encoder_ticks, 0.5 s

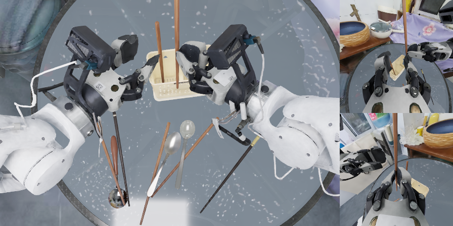R joints 26 -64 -55 -106 25 -3 -38, 469 36 291, 52 84 -16, 80 -54 -27, 5. L joints -28 -42 59 -124 -19 23 44, 456 98 312, 79 -59 -17, -58 -81 10, 35. Camera 212 30 943, 22 2 -97, 10 -100 0
2342,1325,1418,844,2338,2018,1610,5,1728,1567,2720,633,1837,2307,2553,35

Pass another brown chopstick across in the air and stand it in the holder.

2287,1295,1409,963,2224,1940,1540,0,1594,1635,2693,577,1820,2290,2386,37
